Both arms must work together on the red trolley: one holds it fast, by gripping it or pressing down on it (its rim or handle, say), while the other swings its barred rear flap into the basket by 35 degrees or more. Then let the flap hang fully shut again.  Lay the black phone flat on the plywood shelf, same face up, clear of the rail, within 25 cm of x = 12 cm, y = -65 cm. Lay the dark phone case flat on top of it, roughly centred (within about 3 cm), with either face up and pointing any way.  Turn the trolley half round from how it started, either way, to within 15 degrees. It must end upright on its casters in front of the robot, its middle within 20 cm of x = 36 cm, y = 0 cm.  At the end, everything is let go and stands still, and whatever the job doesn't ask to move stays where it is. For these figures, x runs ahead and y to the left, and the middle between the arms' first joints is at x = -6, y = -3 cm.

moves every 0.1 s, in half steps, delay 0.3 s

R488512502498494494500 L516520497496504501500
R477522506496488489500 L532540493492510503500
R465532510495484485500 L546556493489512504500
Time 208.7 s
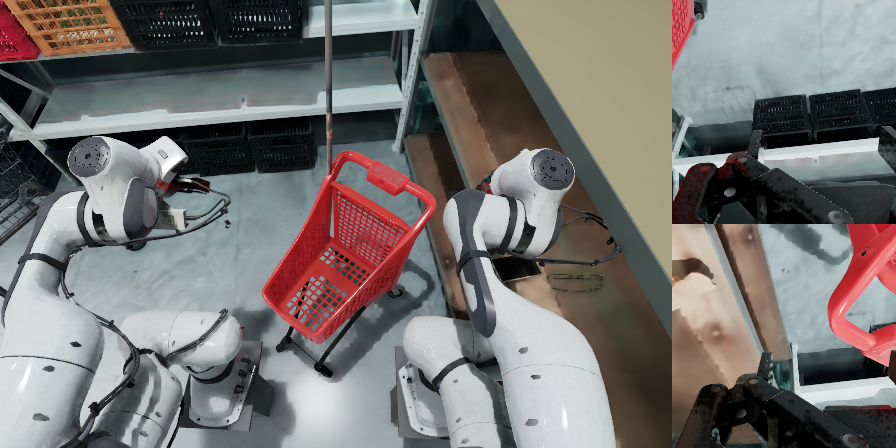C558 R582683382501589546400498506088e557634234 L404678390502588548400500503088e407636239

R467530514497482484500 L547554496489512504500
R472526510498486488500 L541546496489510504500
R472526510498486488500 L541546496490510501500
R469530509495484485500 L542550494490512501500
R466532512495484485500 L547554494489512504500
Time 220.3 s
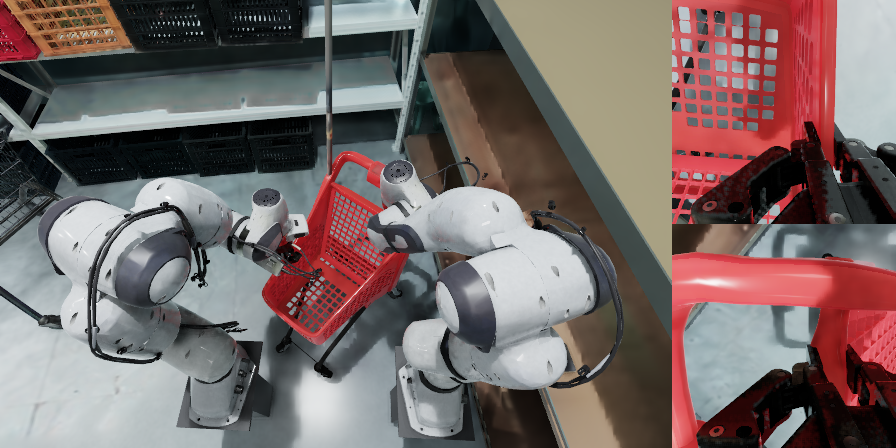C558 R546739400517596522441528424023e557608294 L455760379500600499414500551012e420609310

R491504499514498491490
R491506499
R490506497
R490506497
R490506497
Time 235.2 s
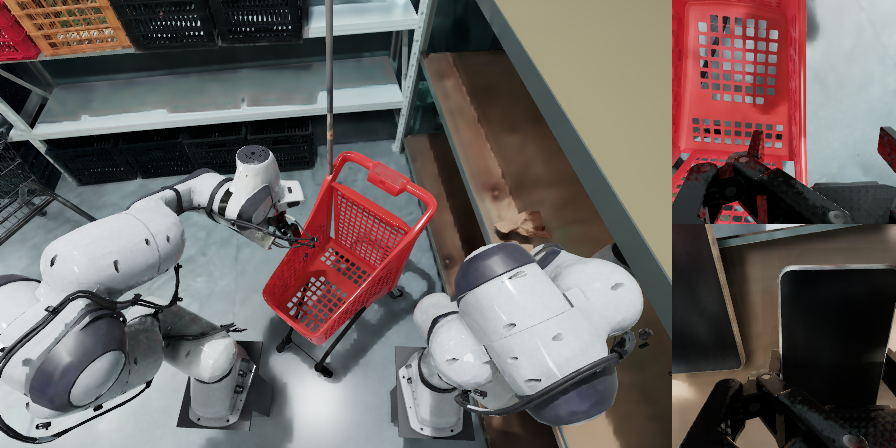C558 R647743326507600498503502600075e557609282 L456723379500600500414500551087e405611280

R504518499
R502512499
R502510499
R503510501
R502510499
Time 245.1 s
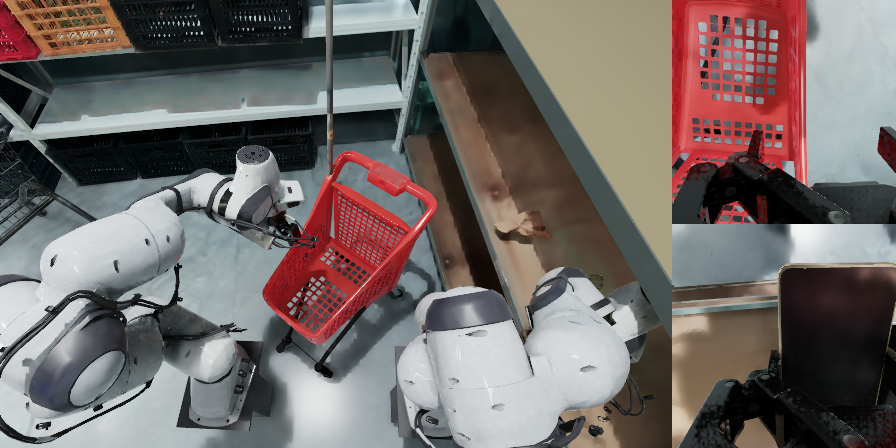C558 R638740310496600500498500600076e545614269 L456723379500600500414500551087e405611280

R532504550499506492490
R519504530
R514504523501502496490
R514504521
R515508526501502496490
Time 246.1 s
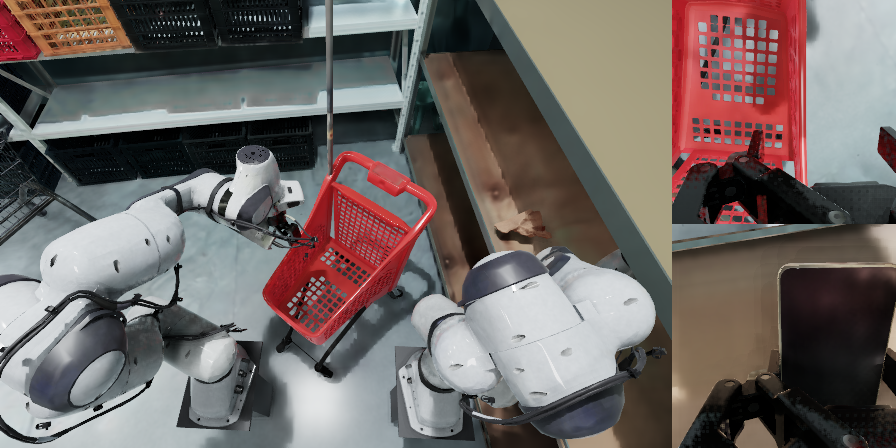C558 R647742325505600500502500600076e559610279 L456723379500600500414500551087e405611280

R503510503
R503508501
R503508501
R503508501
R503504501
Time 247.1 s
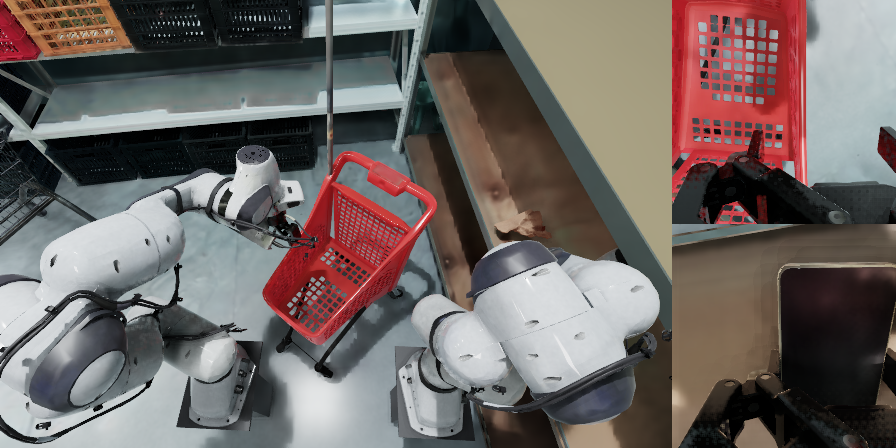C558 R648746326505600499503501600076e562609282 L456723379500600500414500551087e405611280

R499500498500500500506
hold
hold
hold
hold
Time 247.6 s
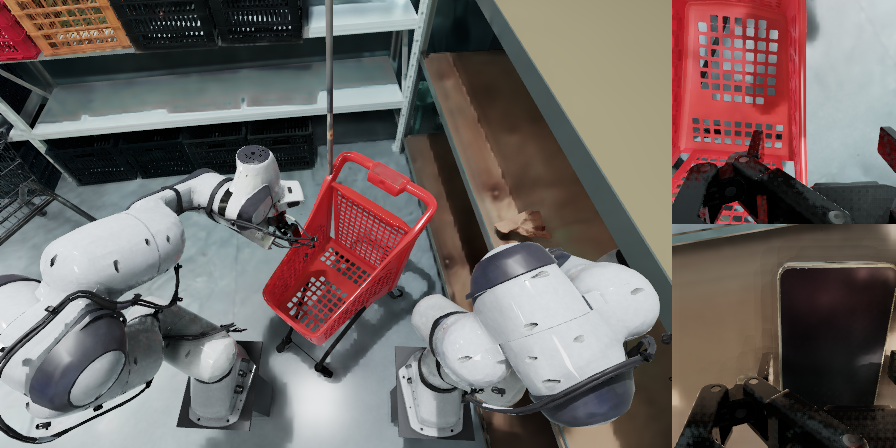C558 R648745326506600500503500600088e561609281 L456723379500600500414500551087e405611281

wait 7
R497484503 L524494509499490498500
R495468504 L546488516499482496500
R481460511 L566484526501478496500
R470466517 L568486525501474497500
R470478519 L556486521501478497500
R462484526 L558486520501478496500
R449488530 L560484526501476496500
R443490537 L564486525501476496500
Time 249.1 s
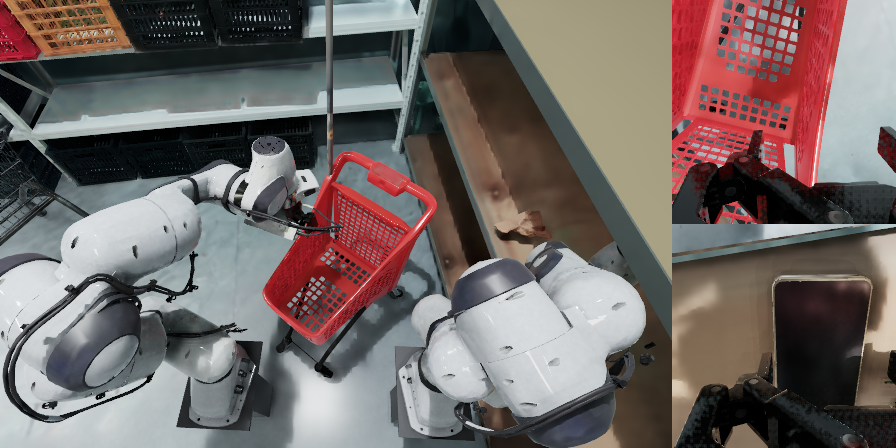C558 R645738328506600499503500600088e555611276 L468720384503600501406503535087e409609287

R442490535 L565486524501476496500
R443492537 L564484525502474495500
R439494538 L562484525503476497500
R439494538 L564486525501476497500
R438494536 L563486529501474496500
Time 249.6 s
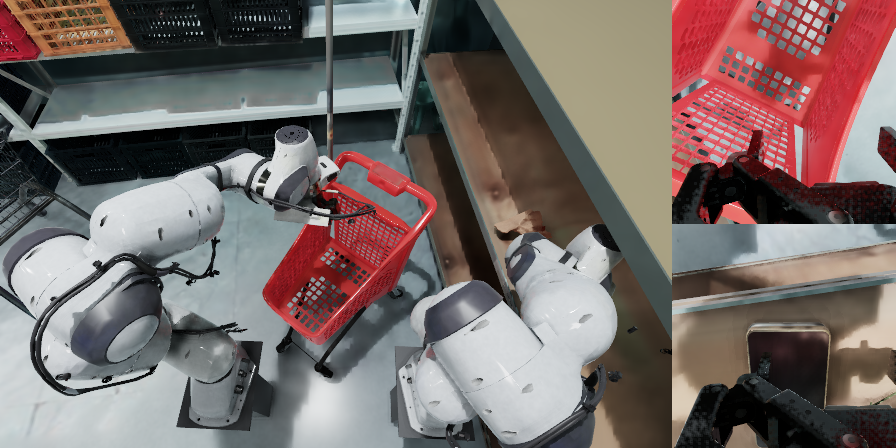C558 R633736335506600499503501600088e547613270 L484716389508600502401507514087e415608295

R439494538 L560484528501476496500
R446494534 L562486525501476496500
R453494529 L562490527501474497500
R458496525 L562492527503476497500
R466496518 L564494526503476497500
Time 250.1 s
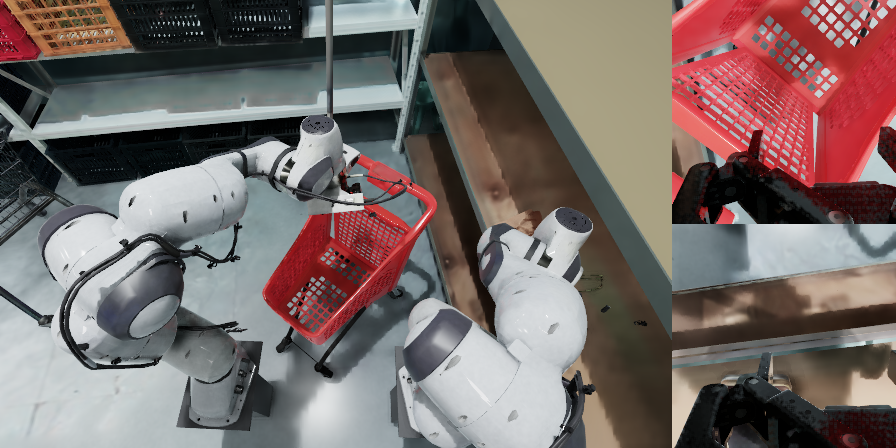C558 R617734345506600499503500600088e543617264 L501712396511599505401512489087e422609305

R475498513 L564494526502474495500
R481498511 L564496526501476496500
R488500508 L565500528501476496500
R493500505 L565500528501474497500
L564498525503476497500
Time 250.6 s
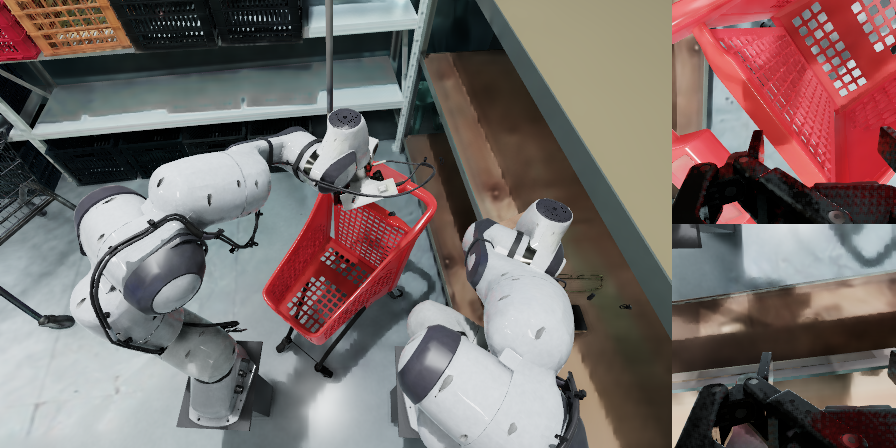C558 R610733349506600499503500600088e542618261 L518710402514599509407516467087e428611314

L565498524501476497500
Re508502493 L565498528501474496500
Re508502493 L565500528501476496500
L564500526503476497500
L562498525503476497500
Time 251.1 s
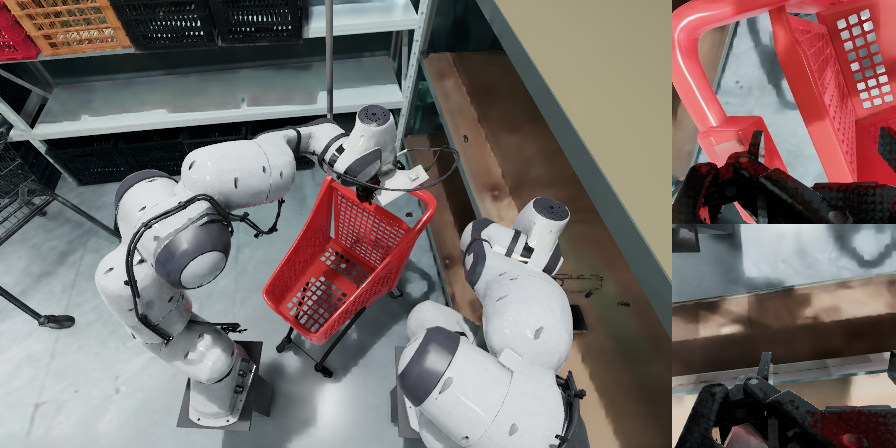C558 R609733349506600499503500600088e543618261 L533710408515598513417520448087e435614324

L559496524501478497500
L538500517499486498500
L527498516502488499500
L527496512501488497500
L532498512501488497500
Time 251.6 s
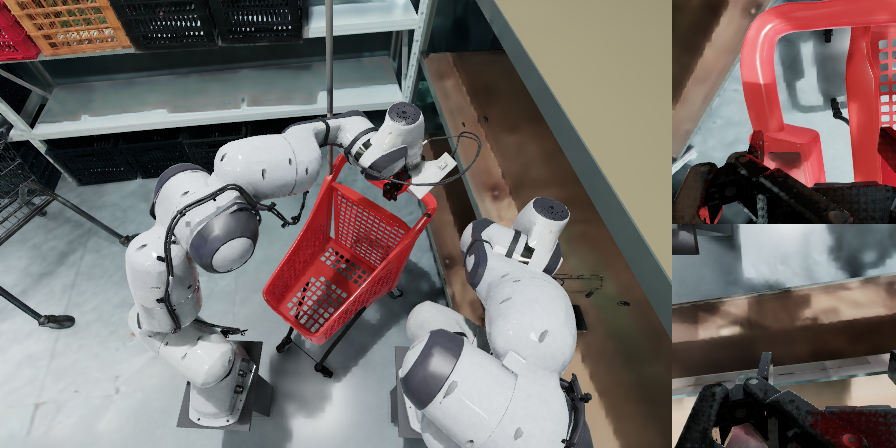C558 R609733350506600500503500600088e543618260 L549711414516597516430523432087e444621333

L525502512500490500500
L517498513502492499500
L515494506
L511498507502496499500
L511500509500494500500
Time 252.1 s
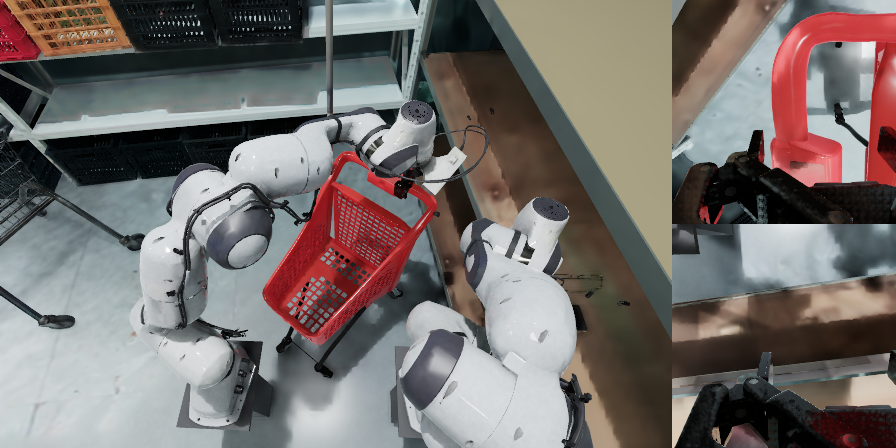C558 R609733350506600500503500600088e543618260 L555711417516597518437524426087e449625336

L515500507
L515498507500494500500
L508498506
L503498503
hold
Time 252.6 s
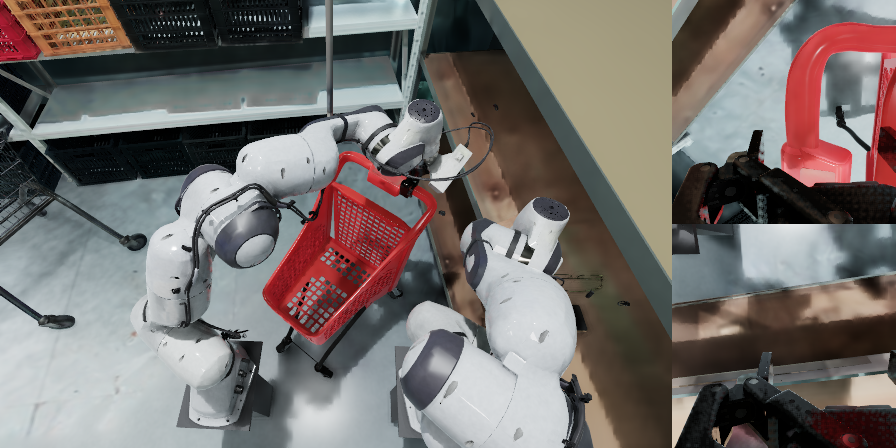C558 R609733350506600500503500600088e543618260 L558711418516597519440525424087e451626337

hold
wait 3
L501516504502500499476
L505530509502500499476
L511550513502502499479
L512550515500502500488
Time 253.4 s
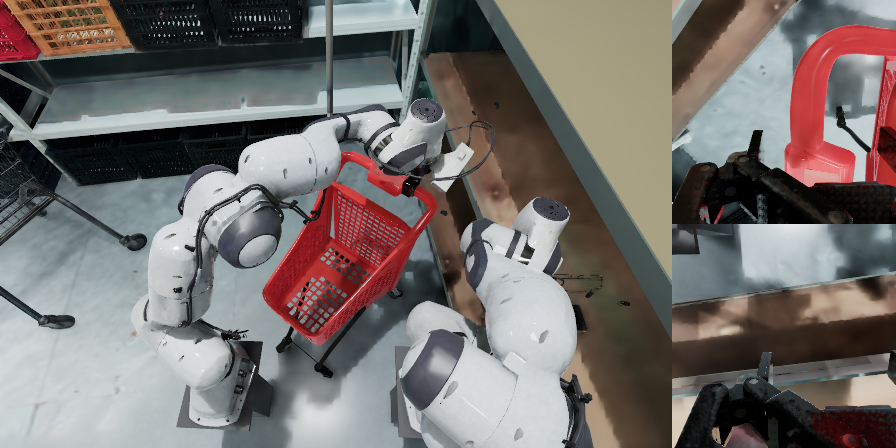C558 R609733350506600500503500600088e544618260 L559711418515597520441525423086e452628338

L510536511
L508524510
L506520506
L506524506
L506520506
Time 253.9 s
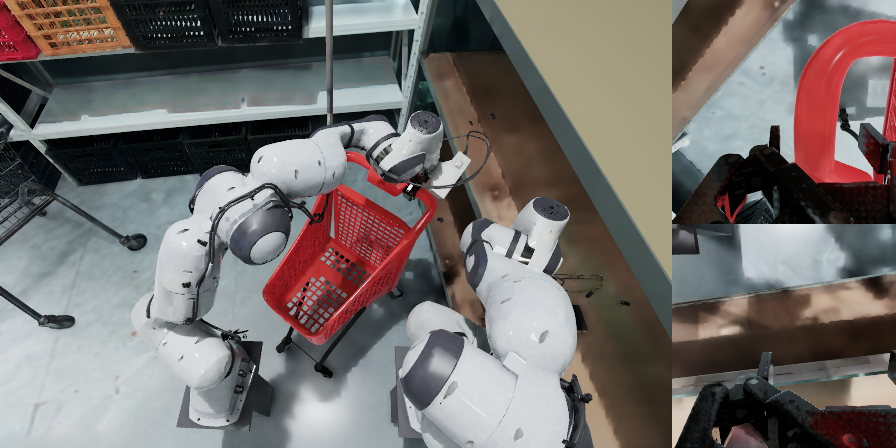C558 R609733350506600500503500600088e544618260 L561721421515597520441525423063e455631341

L505514507
L504508505
L504510505
L506514504
L504516505
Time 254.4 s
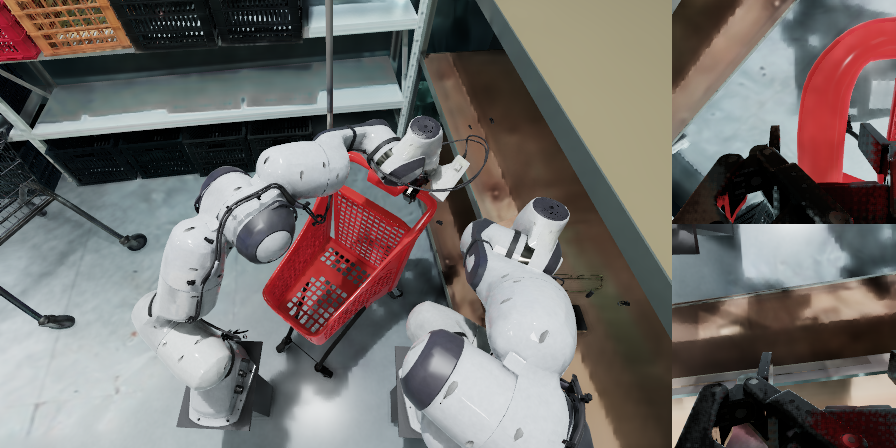C558 R609733350506600500503500600088e544618260 L561725422515597520441525423063e456634342

L503510503
hold
hold
hold
hold
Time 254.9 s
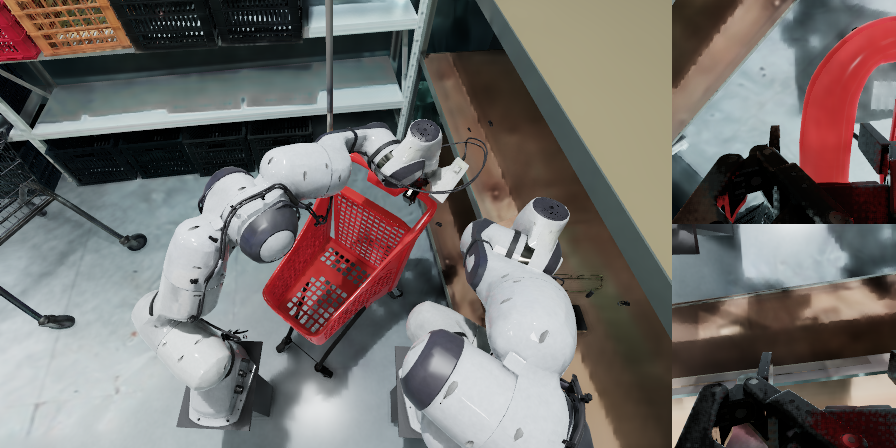C558 R609733350506600500503500600088e544618260 L562728423515597520441525423063e457635343

L500500500502500499460
L500500500502500499460
L500500500500500500460
L500500500500500500460
L501498502500500500460
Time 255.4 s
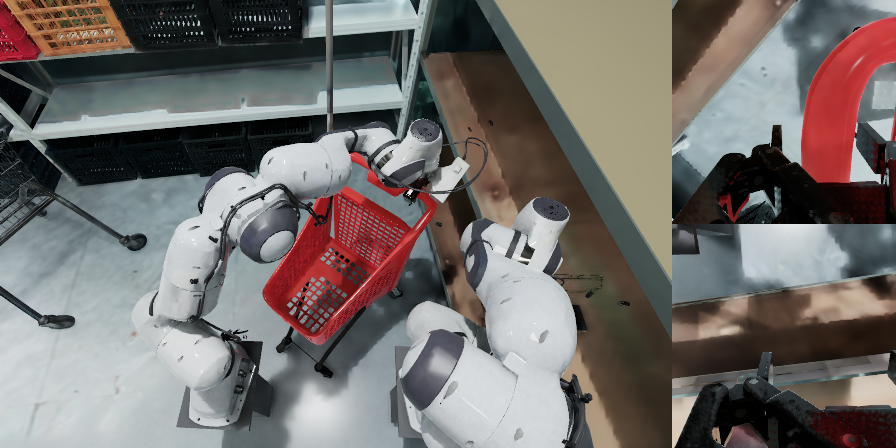C558 R609733350506600500503500600088e544618260 L562728423516597521441526424051e457635343

L503498501500500500464
L503498501500500500464
L503498501500500500464
hold
hold
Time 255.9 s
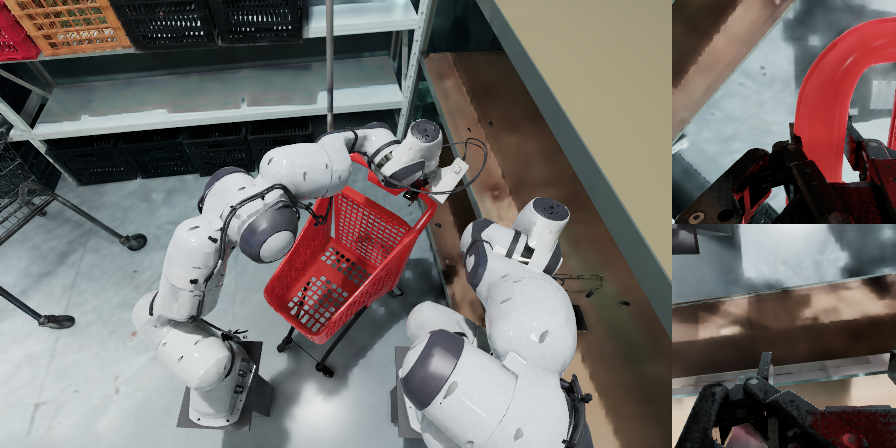C558 R609733350506600500503500600088e544618260 L562728423515597520441525423036e457635343

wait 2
L501498497
L502498495500502500490
L505498490500506500490
L507498485500508500490
L509498478500512500490
L510496473500516500490
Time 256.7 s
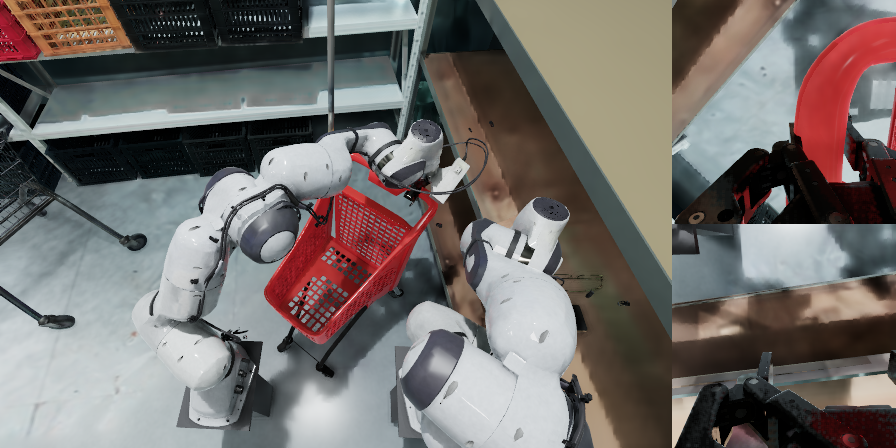C558 R609733350506600500503500600088e544618260 L563728422515597520440525424036e457635343

L509496465500520500490
L508494461500522500490
L506494456502524499490
L507494453501526497490
L504494450499526498490
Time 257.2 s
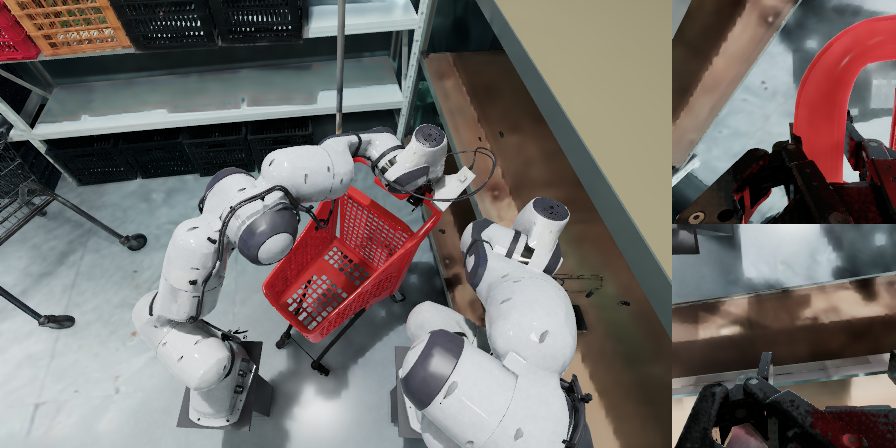C558 R609733350506600500503500600088e544618260 L566728416517597518431525432036e457634342

L502494451499526498490
L498494450500528500490
L497494448502528499490
L491494450502526499490
L489494451500526500490
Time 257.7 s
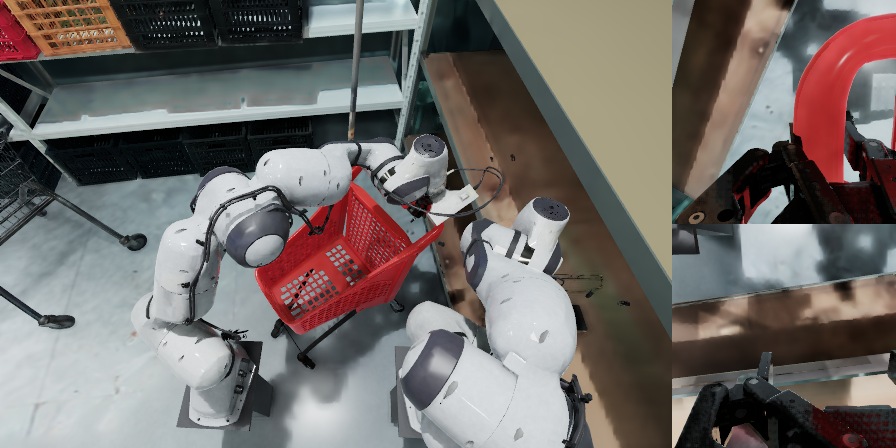C558 R609733350506600500503500600088e544618260 L568728403521597513418525449036e454630339

L486494448499526498490
L484494446499528498490
L478494448501526497490
L476494449502526499490
L474494450502526499490
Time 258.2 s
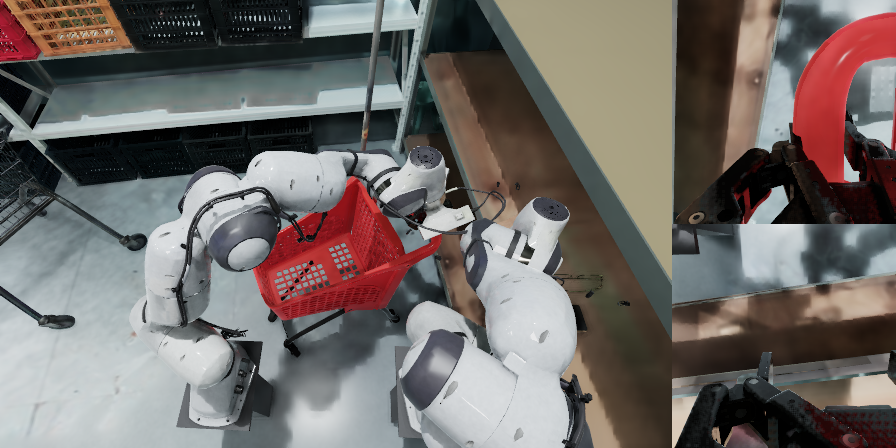C558 R609733350506600500503500600088e544618260 L567728390524597508408525470036e450625335

L473494448500528500490
L468494452499528498490
L465494453499526498490
L461494454501526497490
L462494452502526499490
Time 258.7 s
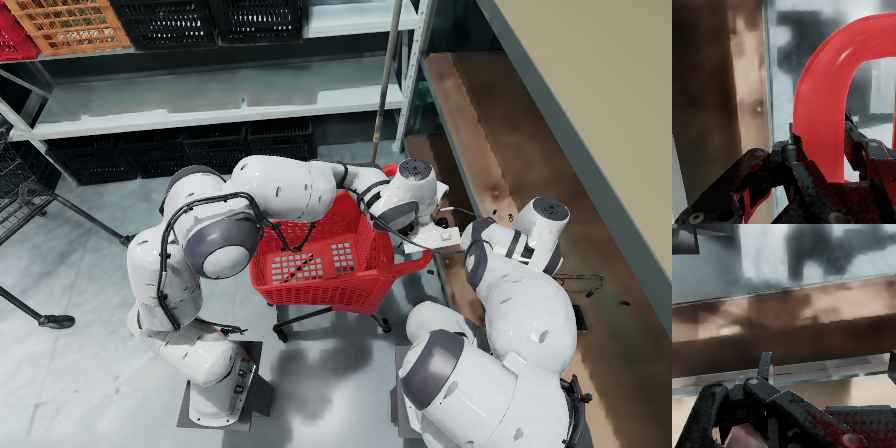C558 R609733350506600500503500600088e544618260 L561728377525597502403525493036e445620330

L460494452502526499490
L457494456500526500490
L451494458500526500490
L450494458500526500490
L450494458501526497490
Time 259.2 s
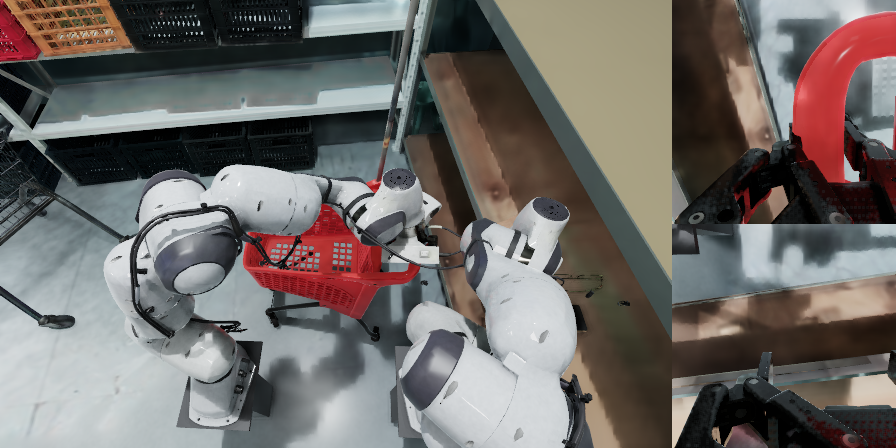C558 R609733350506600500503500600088e544618260 L551728364524597495405525518036e438614320

L448494459501526497490
L445494464502526499490
L444494466500526500490
L444494466500526500490
L443494469502526499490
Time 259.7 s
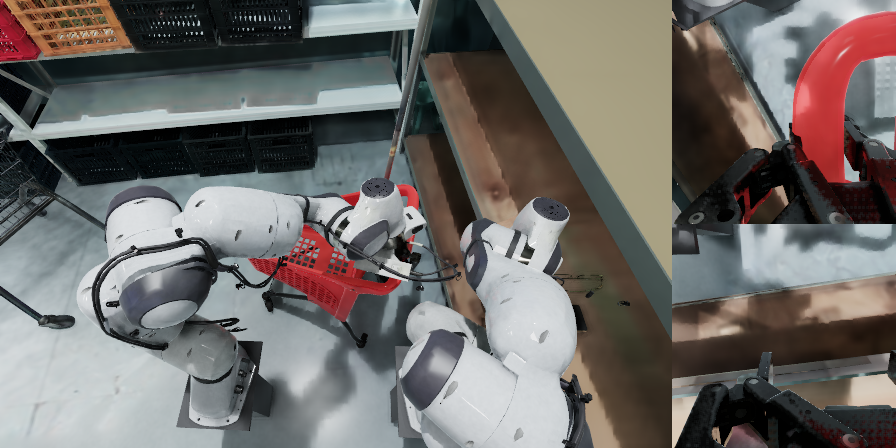C558 R609733350506600500503500600088e544618260 L539728354523597490411525538036e432610309

L441494470502526499490
L439494470500526500490
L436494475499526498490
L436494475499526498490
L436494475499526498490
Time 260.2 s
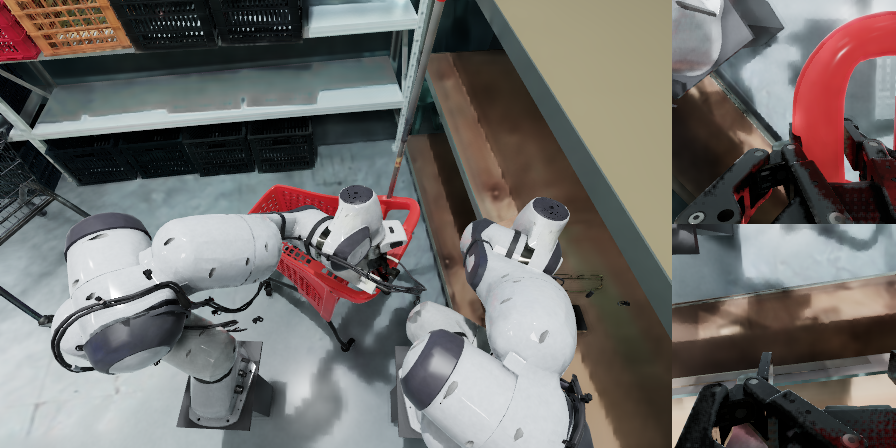C558 R609733350506600500503500600088e544618260 L525728346520597485422525558036e425609295

L436494475500526500490
L436494480500526500490
L435494482502526499490
L434494487502526499490
L435494489500526500490
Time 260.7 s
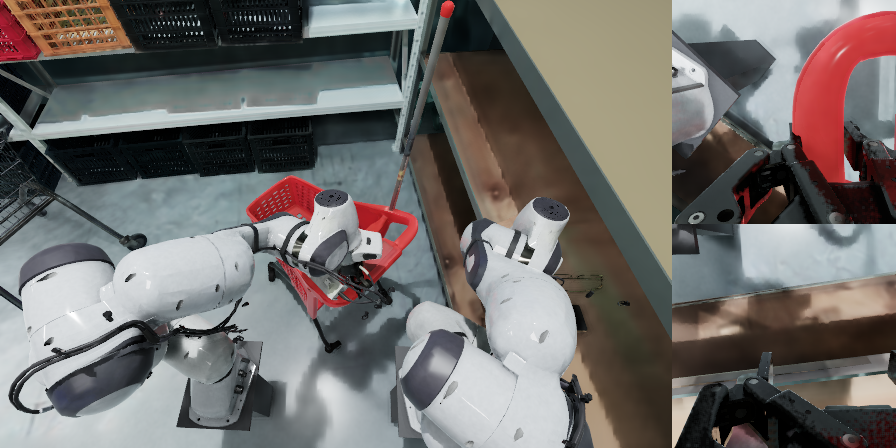C558 R609733350506600500503500600088e544618260 L509728339516597480438525575036e417610283

L432494494500526500490
L433494496500524500490
L431494496500524500490
L432494498500526500490
L432494505500526500490
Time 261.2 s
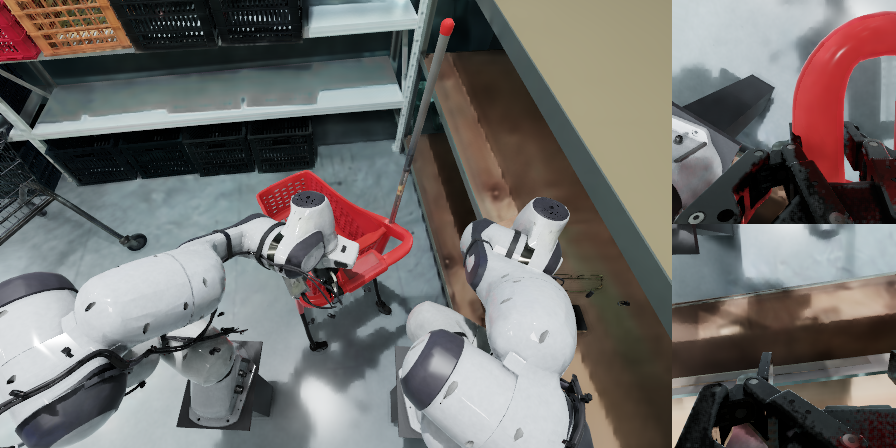C558 R609733350506600500503500600088e544618260 L492728336511597478458525587036e408612275

L433494508500526500490
L434494510500526500490
L432494511500526500490
L431494515500526500490
L433494519500526500490
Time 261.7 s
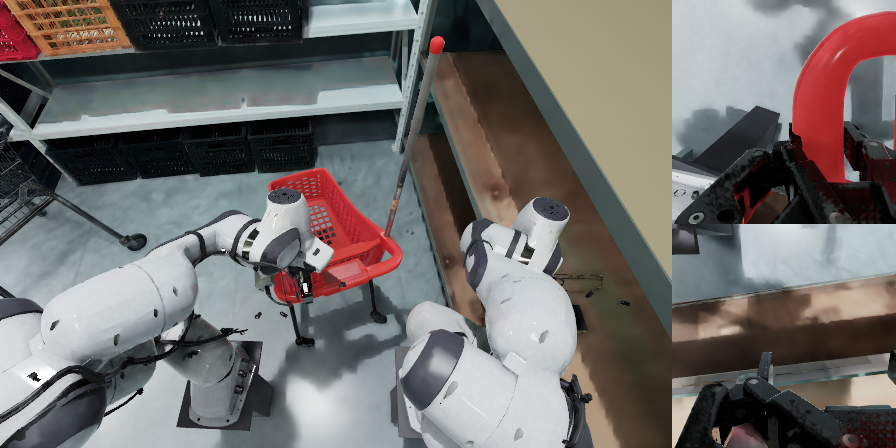C558 R609733350506600500503500600088e544618260 L476728337505597476479525595036e401616269

L434494523498526501490
L436494524498524501490
L437492526499524503490
L438492528501526502490
L437492532500526500490
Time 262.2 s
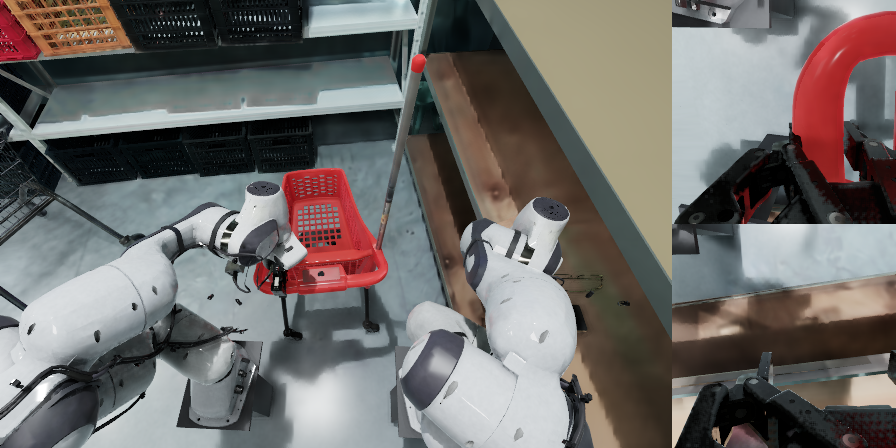C558 R609733350506600500503500600088e544618260 L459728342500597475503525597036e398618266

L440492535498526501490e513496502
L444492539498526501490e517492511
L447492542499526503490
L447494544499526503490
L447494544499526503490
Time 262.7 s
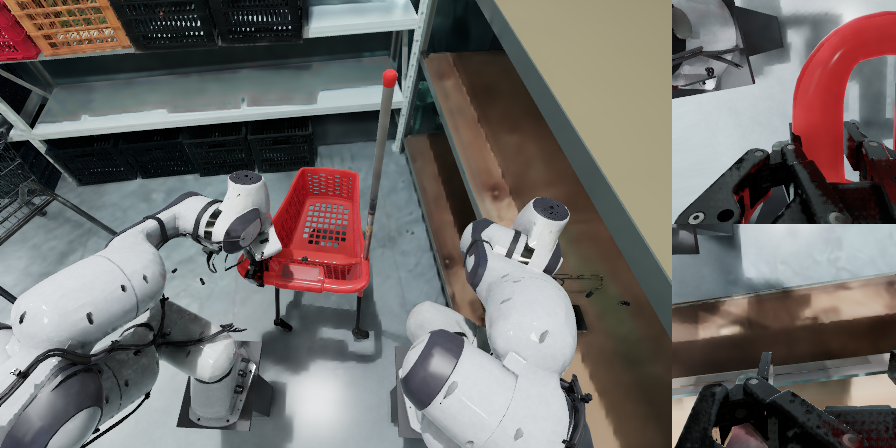C558 R609733350506600500503500600088e544618260 L445728350494597476525524594036e399617267

L451494547498526501490
L453492548498526501490
L456494551501526502490
L460494550501526502490
L474494530499516503490
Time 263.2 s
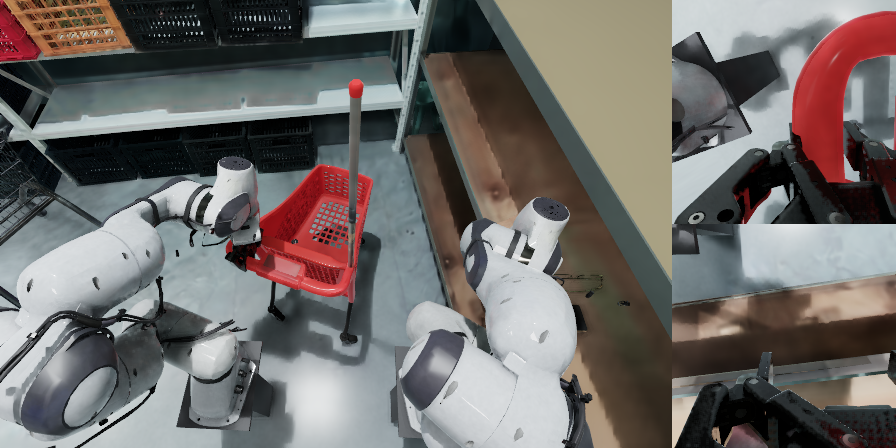C558 R609733350506600500503500600088e544618260 L431728363488597478548525584036e402613274

L479494524498512501490
L479494526499514503490
L476494529499514503490
L483494523499512503490
L486494515499508503490
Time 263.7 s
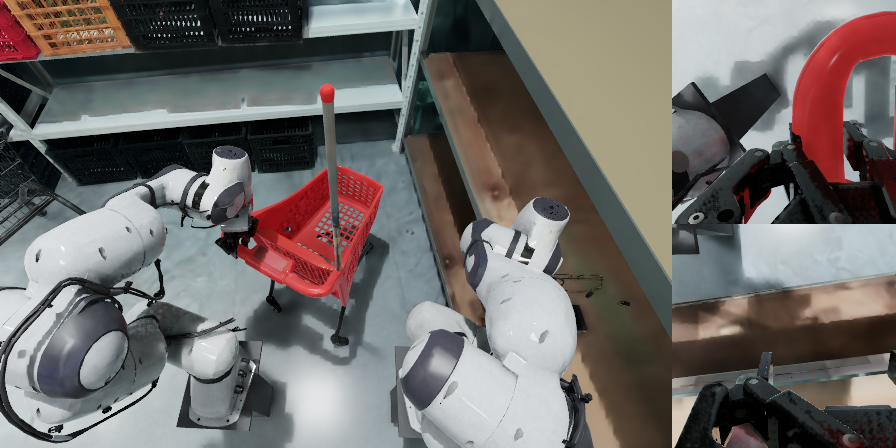C558 R609733350506600500503500600088e544618260 L425728372485597481560524576036e404611281

L486496513501510502490
L487496513499508503490
L489496512499506503490
L489496512498506501490
L489496510499506503490
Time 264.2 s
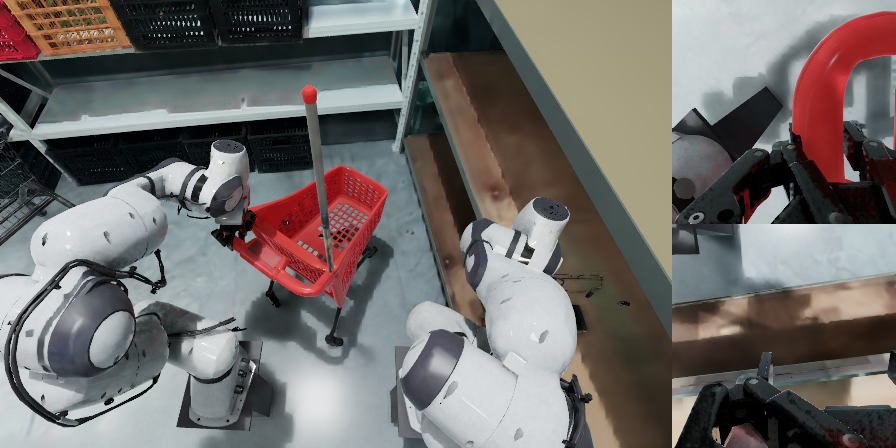C558 R609733350506600500503500600088e544618260 L422728377483597483566524571036e405610285

L489496506
L492496503499504503490
L492496501
L494496500
L495496498
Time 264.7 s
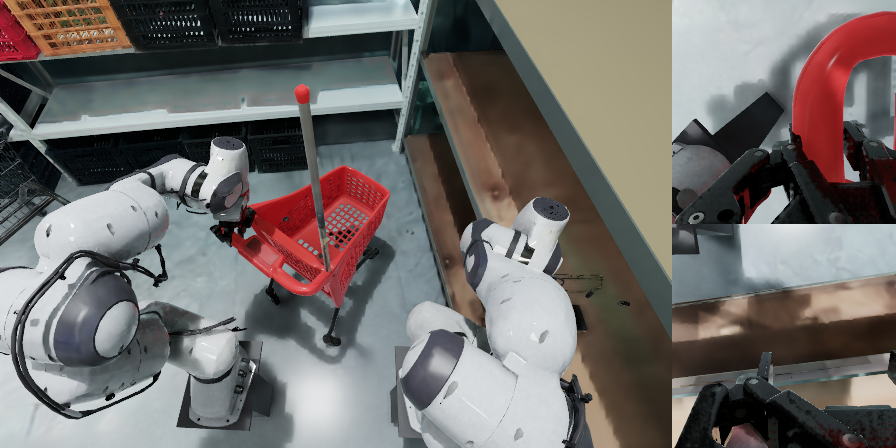C558 R609733350506600500503500600088e544618260 L422728380483597483568524569036e406609287

L495496498
L495496498
L495496498
hold
hold
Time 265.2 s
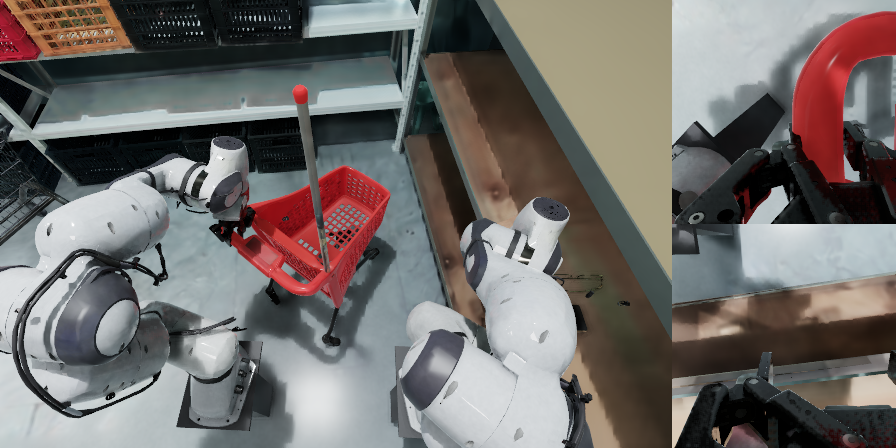C558 R609733350506600500503500600088e544618260 L421728380482597483569525568036e406609288

hold
hold
L500498500502500499535
L500498500502500499535
L500500500502500499535
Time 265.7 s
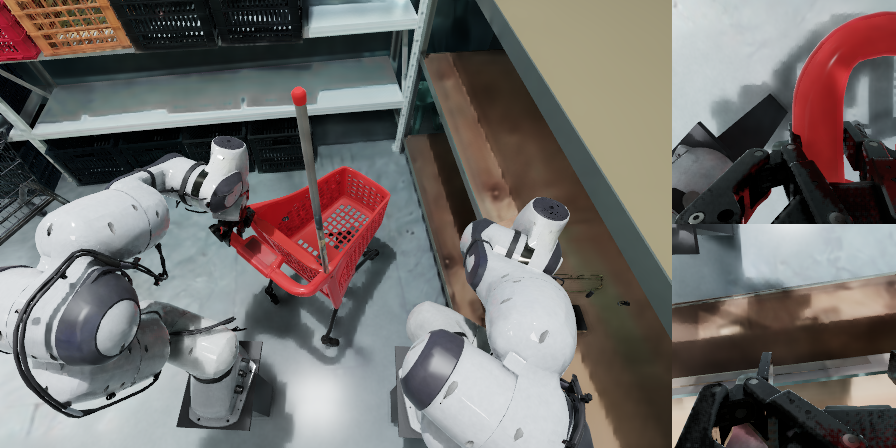C558 R609733350506600500503500600088e544618260 L421728380481597482569526568036e406609288

L502512495497500499527
L504518499499500498519
L503508503499500498510
hold
hold
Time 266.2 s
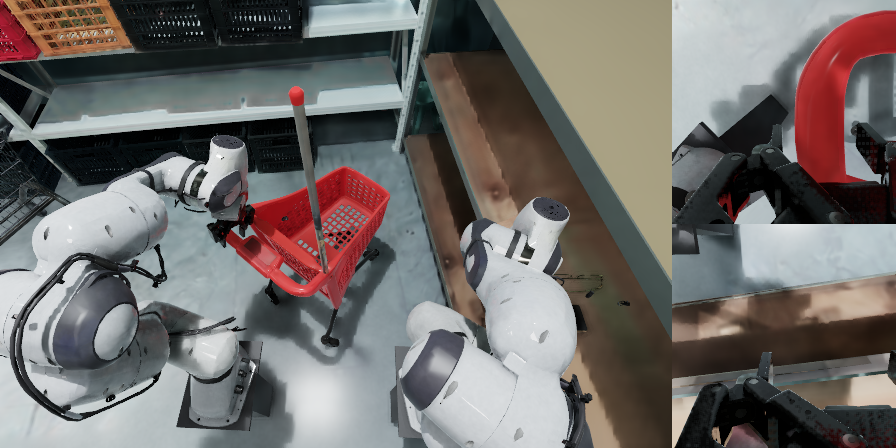C558 R609733350506600500503500600088e544618260 L421727380481597483569525568069e406610287

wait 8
L503492501
L503484501
L506454504
L511430507
L515408512
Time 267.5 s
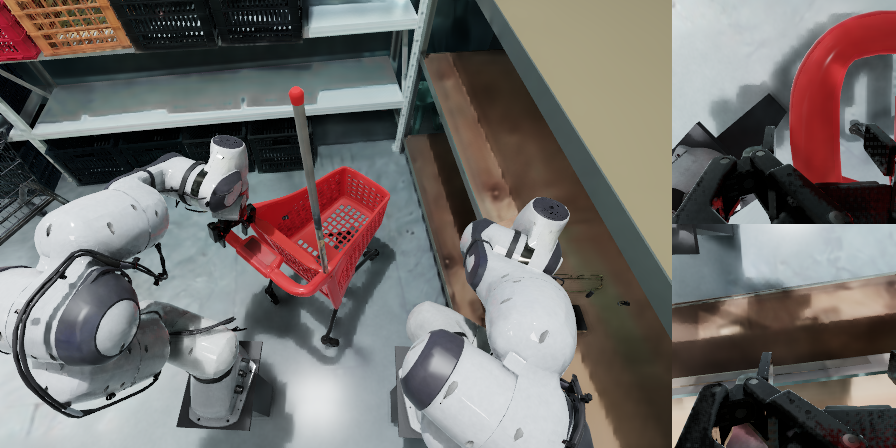C558 R609733350506600500503500600088e544618260 L421726380482597482569525568071e406610287

L517408511
L511432509
L508452504
L502482499
L501494497
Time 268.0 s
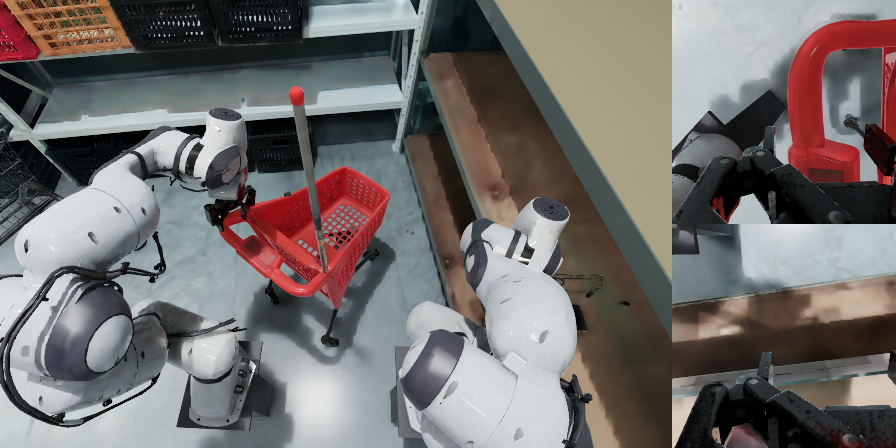C558 R609733350506600500503500600088e544618260 L424708383482597483569525568071e405610284

L499500496
hold
hold
hold
hold
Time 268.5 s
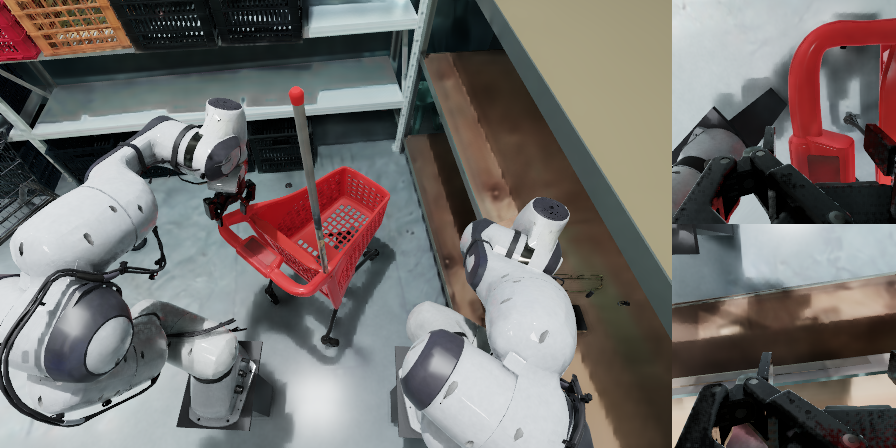C558 R609733350506600500503500600088e544618260 L425704384482597482569525567071e405610284

hold
hold
hold
hold
hold
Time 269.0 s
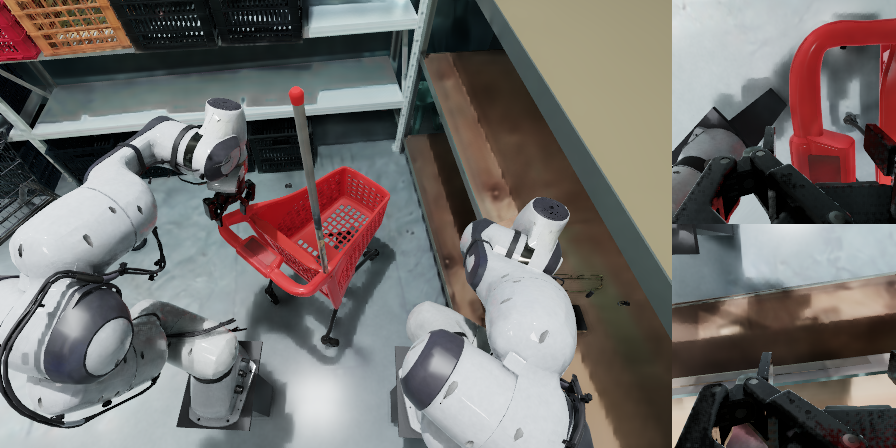C558 R609733350506600500503500600088e544618260 L425704383482597482569525568071e405610284

hold
hold
hold
hold
hold
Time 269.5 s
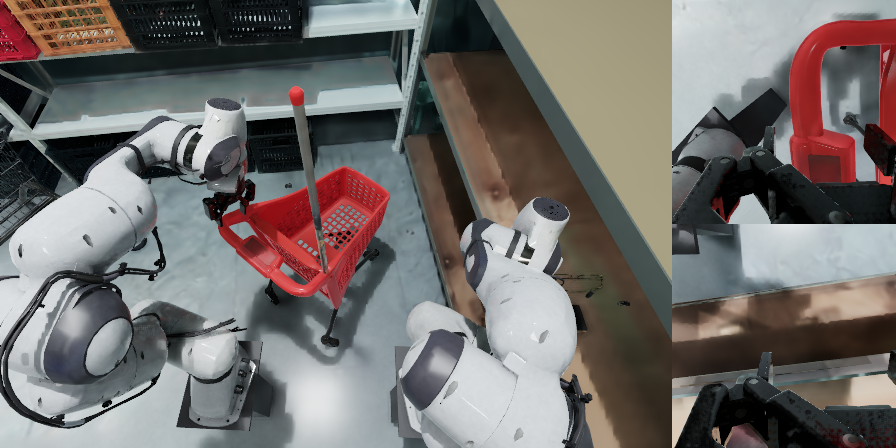C558 R609733350506600500503500600088e544618260 L424704383482597482569525568071e405610284

hold
hold
hold
hold
hold
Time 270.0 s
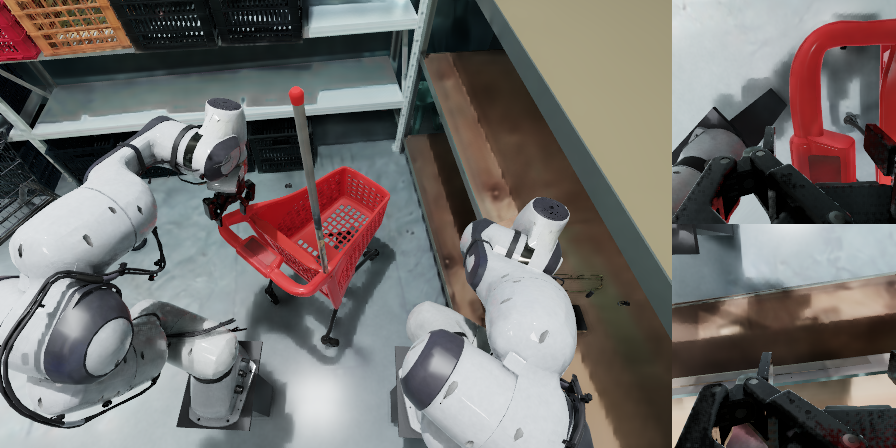C558 R609733350506600500503500600088e544618260 L424704383482597482569525568071e405610284

done
